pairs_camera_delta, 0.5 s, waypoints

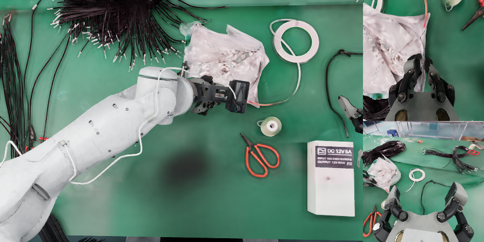R 384 -69 694, -23 -90 37, 97 -25 -2, 120. L 89 -62 849, 57 -6 82, -12 98 15, 7. Camera 874, -5 -13 -99

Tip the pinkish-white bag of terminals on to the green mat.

L: position x=-58 y=+21 z=-4 rotation rx=-0.6 ry=-0.3 rz=-0.2 grip=-7
